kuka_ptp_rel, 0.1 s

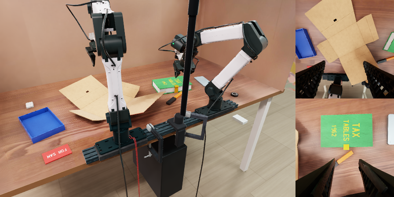R joints 23 59 43 -52 13 32, 225 -198 126, 43 -7 -90, -21 -98 -2, 50. L joints -13 93 101 -89 -3 -13, 303 200 249, 17 1 -99, 4 -100 -1, 88. Camera -592 453 565, 76 -42 -49, -48 -88 0

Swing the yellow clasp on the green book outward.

R: PTP_REL {A1 -0.73, A2 1.87, A3 -1.55, A4 3.31, A5 -0.38, A6 -0.58}
R: GRIP(45.8)
